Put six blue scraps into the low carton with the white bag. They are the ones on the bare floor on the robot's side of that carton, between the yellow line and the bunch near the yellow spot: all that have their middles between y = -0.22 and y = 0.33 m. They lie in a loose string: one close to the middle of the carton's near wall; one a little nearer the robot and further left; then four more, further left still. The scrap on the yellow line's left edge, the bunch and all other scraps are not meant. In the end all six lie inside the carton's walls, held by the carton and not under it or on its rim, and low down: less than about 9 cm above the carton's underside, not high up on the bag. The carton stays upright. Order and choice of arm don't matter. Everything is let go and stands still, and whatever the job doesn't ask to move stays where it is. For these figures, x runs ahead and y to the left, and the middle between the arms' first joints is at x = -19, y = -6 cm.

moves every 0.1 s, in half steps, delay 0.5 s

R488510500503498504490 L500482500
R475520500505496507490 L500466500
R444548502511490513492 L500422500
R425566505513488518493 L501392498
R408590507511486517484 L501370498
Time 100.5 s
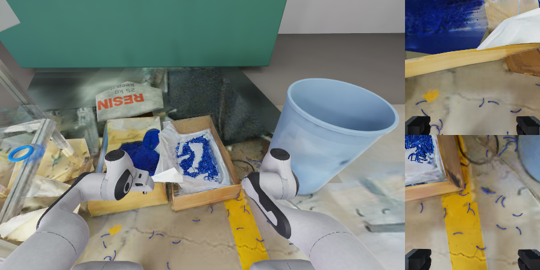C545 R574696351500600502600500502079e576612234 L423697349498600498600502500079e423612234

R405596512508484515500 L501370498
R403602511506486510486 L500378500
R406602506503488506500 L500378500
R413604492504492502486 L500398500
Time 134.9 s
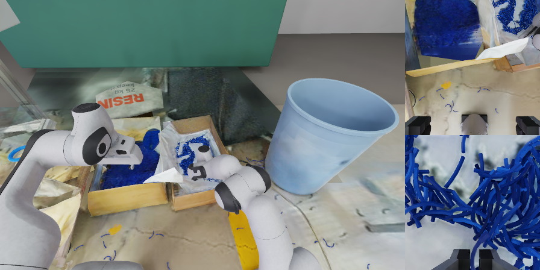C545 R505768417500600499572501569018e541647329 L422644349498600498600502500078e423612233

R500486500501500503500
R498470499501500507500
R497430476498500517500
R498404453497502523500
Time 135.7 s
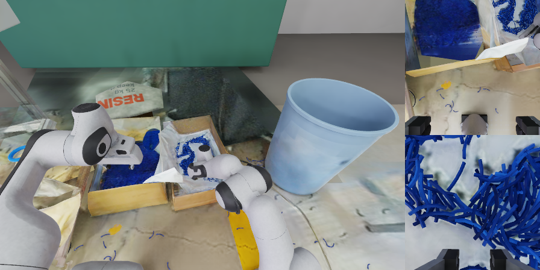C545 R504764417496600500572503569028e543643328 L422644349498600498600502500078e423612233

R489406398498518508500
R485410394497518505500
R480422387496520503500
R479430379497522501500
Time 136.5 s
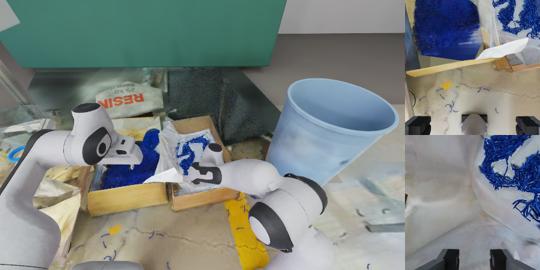C545 R499722381475597500580521556028e560611293 L422644349498600498600502500078e423612233

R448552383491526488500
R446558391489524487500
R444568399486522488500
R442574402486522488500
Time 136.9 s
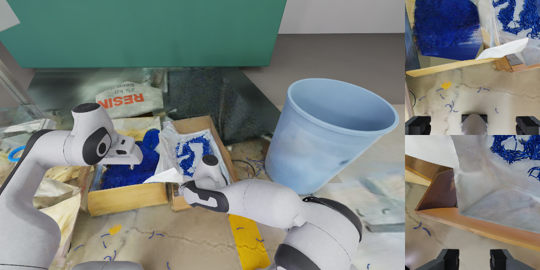C545 R492714355477597500589521540028e566606274 L422644349498600498600502500078e423612233

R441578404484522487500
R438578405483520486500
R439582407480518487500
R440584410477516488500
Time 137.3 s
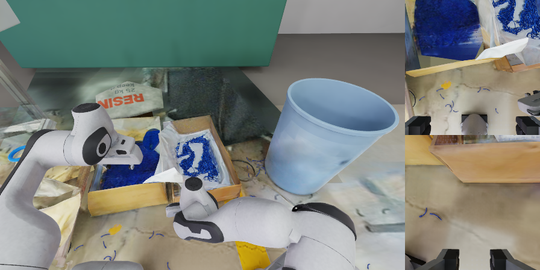C545 R482724329485599495596516521028e563606271 L422644349498600498600502500078e423612233

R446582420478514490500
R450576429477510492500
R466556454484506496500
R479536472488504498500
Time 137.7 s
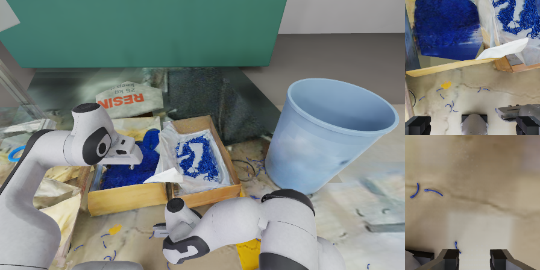C545 R470740308493599484600507505028e551611281 L422644349498600498600502500078e423612233

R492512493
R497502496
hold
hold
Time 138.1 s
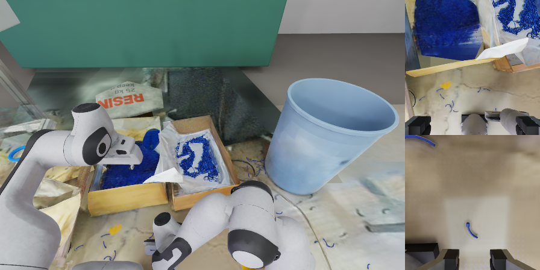C545 R460757292499595469600500496028e536620293 L422644349498600498600502500078e423612233

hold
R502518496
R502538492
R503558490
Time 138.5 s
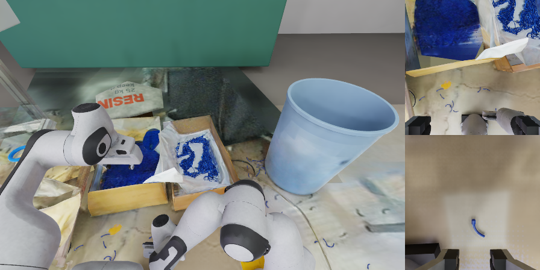C545 R458760290499594466600499494028e532624296 L422644349498600498600502500078e423612233

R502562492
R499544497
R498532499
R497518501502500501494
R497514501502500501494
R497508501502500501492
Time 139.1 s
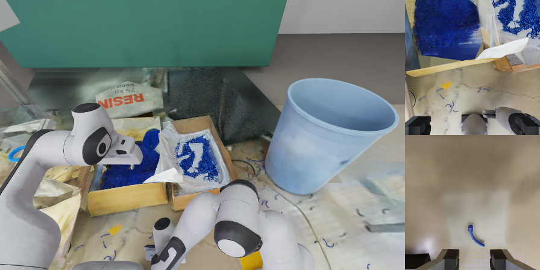C545 R459768288499594465600499494028e529628299 L422644349498600498600502500078e423612233

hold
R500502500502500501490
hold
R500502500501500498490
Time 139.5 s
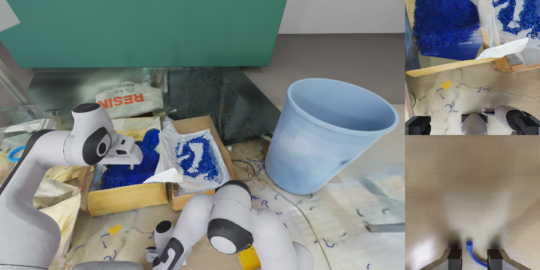C545 R459773287498594465600499494020e525632301 L422644349498600498600502500078e423612233

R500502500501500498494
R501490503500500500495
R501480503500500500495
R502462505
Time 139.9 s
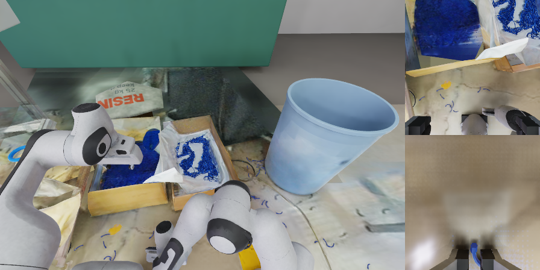C545 R459774287498594465600500494008e525632301 L422644349498600498600502500078e423612233

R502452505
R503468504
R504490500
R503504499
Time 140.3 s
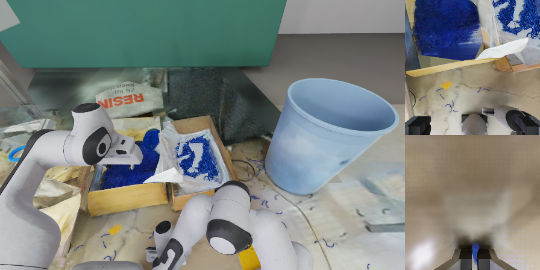C545 R459773288498594466600500494005e525631301 L422644349498600498600502500078e423612233

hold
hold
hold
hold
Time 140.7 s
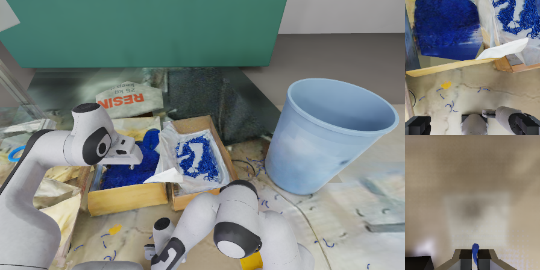C545 R459766289499594466600499494005e529627298 L422644349498600498600502500078e423612233

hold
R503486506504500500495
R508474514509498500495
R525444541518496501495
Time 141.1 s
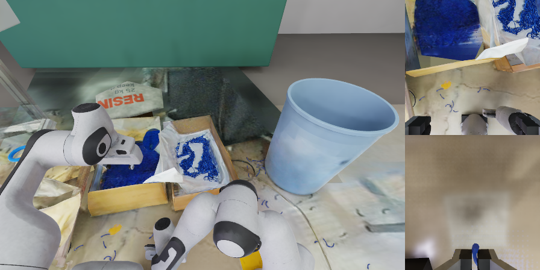C545 R459767289499594466600499494005e529627298 L422644349498600498600502500078e423612233

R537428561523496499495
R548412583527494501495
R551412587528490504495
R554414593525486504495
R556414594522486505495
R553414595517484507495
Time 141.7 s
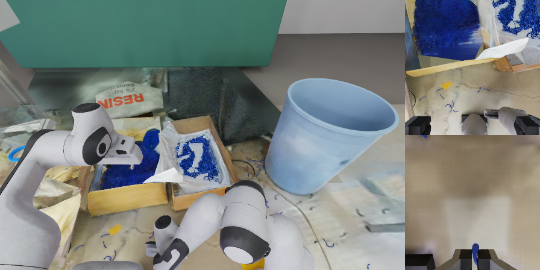C545 R462759295498596473600501496005e535621294 L422644349498600498600502500078e423612233

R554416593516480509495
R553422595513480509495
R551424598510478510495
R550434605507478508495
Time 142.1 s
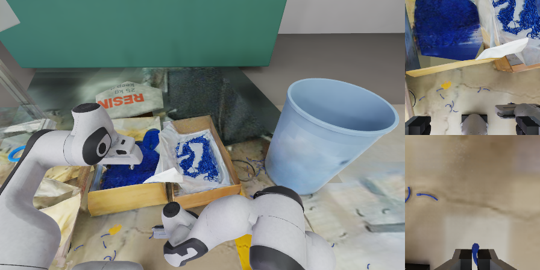C545 R472741313496600492600504504005e550611282 L422644349498600498600502500078e423612233

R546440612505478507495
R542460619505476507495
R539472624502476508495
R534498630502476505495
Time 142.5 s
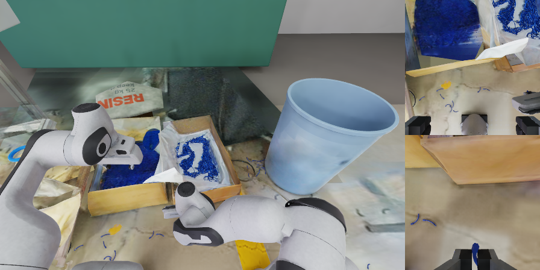C545 R482723334490599502598510520005e563606273 L422644349498600498600502500078e423612233

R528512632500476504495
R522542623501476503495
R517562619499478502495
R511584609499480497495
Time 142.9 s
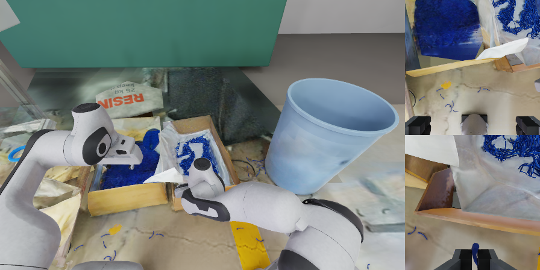C545 R493712358483599505592514537005e566606275 L422644349498600498600502500078e423612233

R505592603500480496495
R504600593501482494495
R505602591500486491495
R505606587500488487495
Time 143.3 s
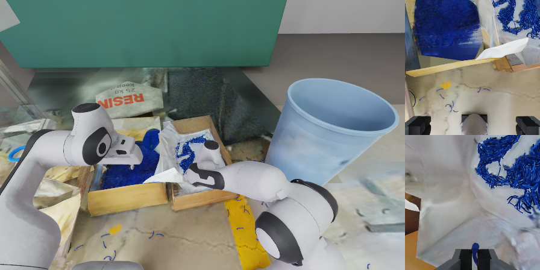C545 R500717384480598502584516552005e560611292 L422644349498600498600502500078e423612233

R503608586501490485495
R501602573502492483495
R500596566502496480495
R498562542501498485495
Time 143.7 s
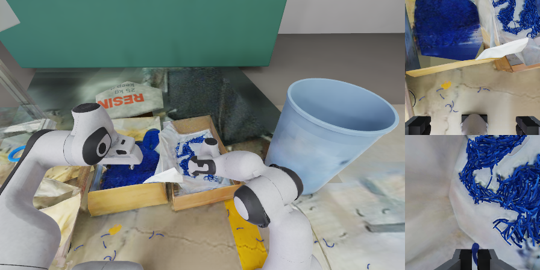C545 R502737404484599499576513563005e553624314 L422644349498600498600502500078e423612233

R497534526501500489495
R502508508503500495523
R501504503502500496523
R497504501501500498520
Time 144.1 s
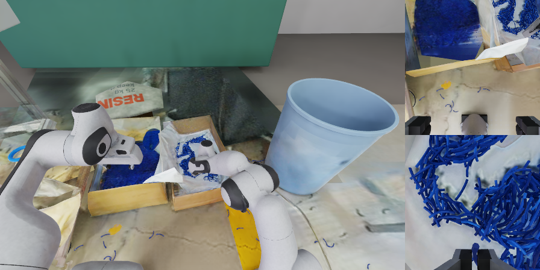C545 R503760420494600499573505568005e546643329 L422644349498600498600502500078e423612233

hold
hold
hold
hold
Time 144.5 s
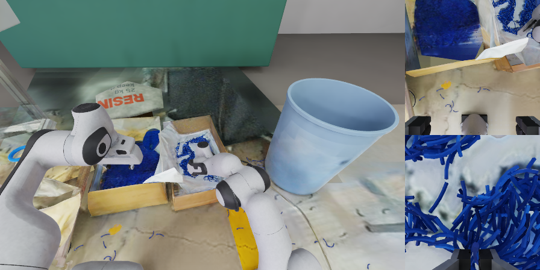C545 R503767424500600499573501569017e543652333 L422644349498600498600502500078e423612233

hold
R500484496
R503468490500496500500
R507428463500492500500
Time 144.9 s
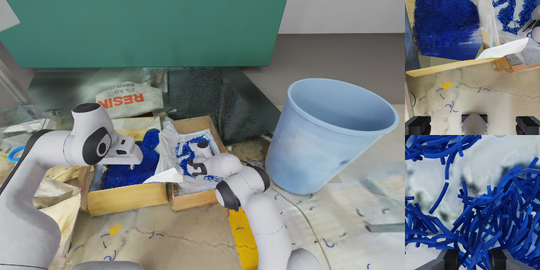C545 R503767424500600499573501569028e542652333 L422644349498600498600502500078e423612233

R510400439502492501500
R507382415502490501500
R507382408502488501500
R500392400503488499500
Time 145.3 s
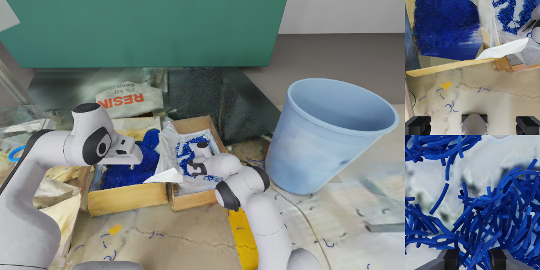C545 R503766424501600500572500569028e543650332 L422644349498600498600502500078e423612233

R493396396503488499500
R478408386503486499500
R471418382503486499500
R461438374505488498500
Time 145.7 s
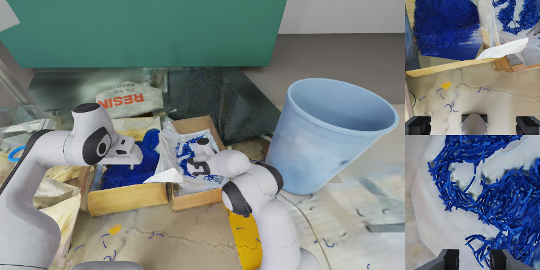C545 R504745412500600501567499574028e547632320 L422644349498600498600502500078e423612233

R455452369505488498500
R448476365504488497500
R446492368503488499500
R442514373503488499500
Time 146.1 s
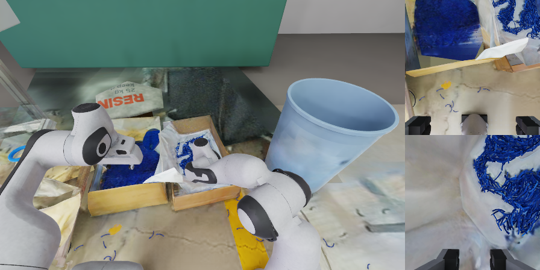C545 R500724391500600502560498580028e554616300 L422644349498600498600502500078e423612233

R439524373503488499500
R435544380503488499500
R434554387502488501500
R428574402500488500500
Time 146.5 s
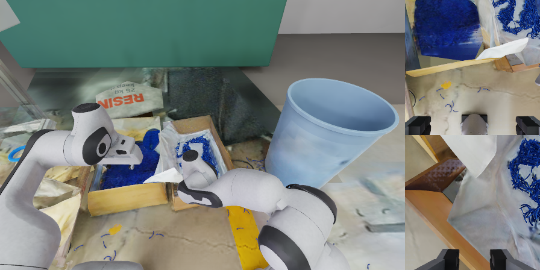C545 R490715363501600505552495585028e560608284 L422644349498600498600502500078e423612233

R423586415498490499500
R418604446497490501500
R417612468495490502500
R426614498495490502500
